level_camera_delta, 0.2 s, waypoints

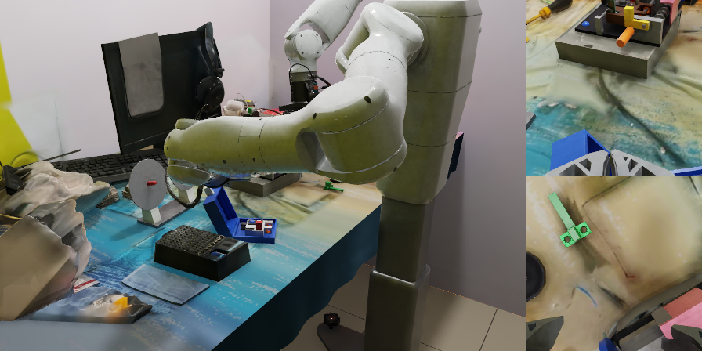R 118 384 1279, 6 98 -17, -95 0 -33, 59. L -89 390 972, 13 54 83, 98 8 -21, 0. Camera 522, 0 36 93, 100 1 0

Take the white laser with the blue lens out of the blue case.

R500500500500500500501 L500499505488529510500
